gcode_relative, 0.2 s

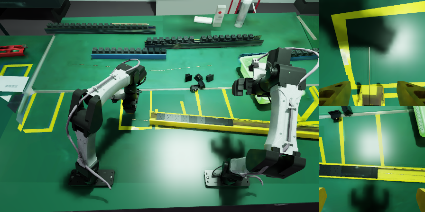R 277 -362 314, 48 -3 -88, -4 -100 1, 94. L 325 143 115, -4 7 -100, 100 -7 -4, 46. Camera -187 7 907, 55 -1 -84, 0 -100 1

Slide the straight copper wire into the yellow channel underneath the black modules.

T2 G91 G1 X0.5 Y0.6 Z-0.2 A0.1 B0.1 C0.2 S47.1
